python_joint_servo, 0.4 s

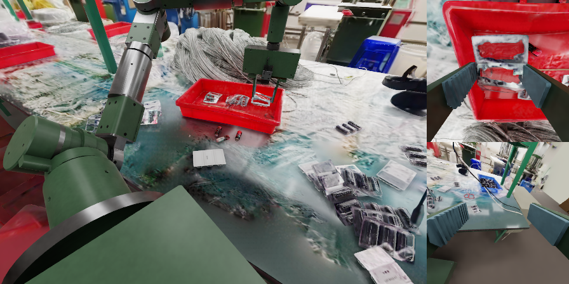R joints 134 23 -39 -124 121 99 33, 263 -473 322, 93 -2 -37, 10 -95 29, 86. L joints -38 57 25 -82 -122 93 108, 619 368 100, 0 0 -100, -48 88 0, 60. Torso joints 471. Base. Head 49 41. Camera 118 43 399, 49 57 -66, 76 -65 0
right.servo_j([2.343, 0.400, -0.676, -2.167, 2.112, 1.720, 0.576])
right.gripper.move(0.086)
left.servo_j([-0.668, 0.998, 0.430, -1.433, -2.121, 1.620, 1.884])
left.gripper.move(0.060)
torso.move(0.471)
base.move(0.000, 0.000, 0.000)
head.move(0.854, 0.723)

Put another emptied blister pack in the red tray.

left.servo_j([-0.667, 1.005, 0.463, -1.390, -2.126, 1.611, 1.907])
left.gripper.move(0.019)
head.move(0.853, 0.722)
